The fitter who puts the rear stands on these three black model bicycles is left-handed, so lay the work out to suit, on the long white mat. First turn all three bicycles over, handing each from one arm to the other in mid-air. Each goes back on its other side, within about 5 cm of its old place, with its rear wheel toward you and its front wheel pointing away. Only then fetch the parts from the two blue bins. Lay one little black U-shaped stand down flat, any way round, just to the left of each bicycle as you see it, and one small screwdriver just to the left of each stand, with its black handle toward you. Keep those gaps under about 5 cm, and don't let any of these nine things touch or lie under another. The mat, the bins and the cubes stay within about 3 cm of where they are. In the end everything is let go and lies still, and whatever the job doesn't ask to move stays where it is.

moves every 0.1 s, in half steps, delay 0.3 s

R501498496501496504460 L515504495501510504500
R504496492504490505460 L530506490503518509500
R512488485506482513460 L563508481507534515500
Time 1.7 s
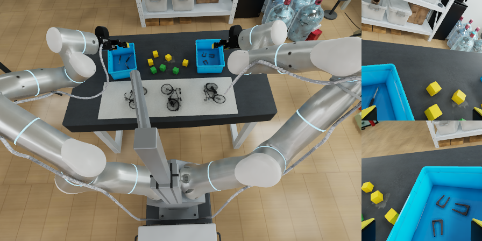C563 R547706470445562557584541537085e617607346 L414702470546561564588461474085e336624335

R517480482509476520465 L590512472510548522500
R523466480511472528478 L606512469510554524500
R525456479515466531492 L608512470510558524500
R530448477518462536500 L609508472512558523500
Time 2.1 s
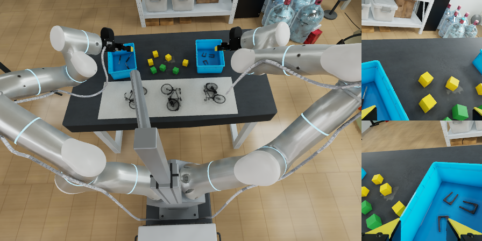C563 R547707467437559551577542548032e627613343 L422705466551564557585471456085e336625337

R540444480519460538500 L609508474513556525500
R549450481518460536500 L612510471513556525500
R551458483518458536500 L615508472513558525500
R551466481516458535500 L614510470511558526500
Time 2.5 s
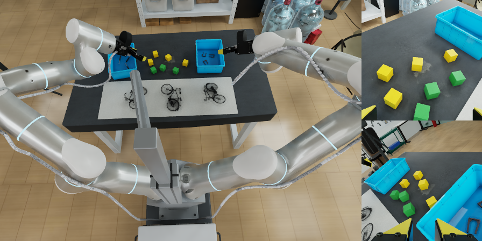C563 R548703457413539531548548573018e644627335 L441710459558571538563489423085e340627343

R549472483516458535500 L615506472512558523500
R544474481518456534500 L618506473512558523500
R541478484517456532500 L617508471511558526500
R535480486515460531500 L619508470513558525500
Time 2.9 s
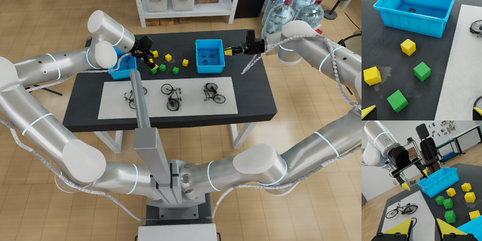C563 R553694448401514499505544589018e651638335 L461714451556581520527505404085e349627353

R528482490514464529500 L621506472513560525500
R520488497511476520500 L620510468513558525500
R512494504508486512500 L623510469513558525500
R506494504504494507500 L623512465511560526500
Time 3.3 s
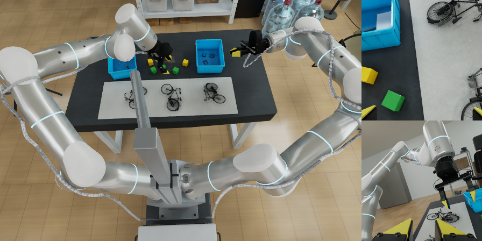C563 R560689439406494465466531589018e652652345 L481718444544590504483513402085e364628363

R500496506 L624512467512558523500
L626512466512558523500
L623514463511558526500
L616512467510552524500
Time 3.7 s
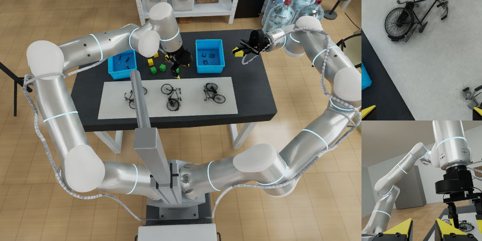C563 R562688439411489456455524586018e650659351 L501722438525597497441513420085e385629371

L608510470511548521500
L579506478509534514500
L557504483505522509500
L526502495501510504500
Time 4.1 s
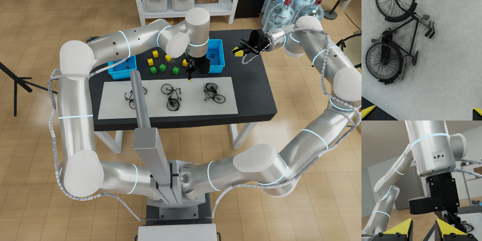C563 R562688439411489456455524586018e650659351 L520725432506600497414504450085e408630374

L513500500
hold
hold
hold
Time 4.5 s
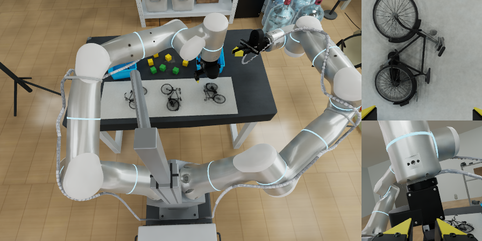C563 R562688439411489456455524586018e650659351 L530726429500600500407500462085e420631373

hold
L509512501500502500500
L516524503500506500500
L527552506500510500500
L537572509500512500500
L539580508499508503500
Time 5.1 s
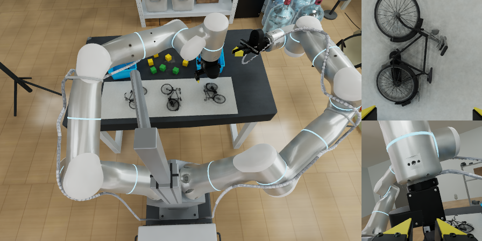C563 R562688439411489456455524586018e650659351 L531727429500600500407500463085e421633373

L534578507499506503500
L527562510
L516548509
L510538509
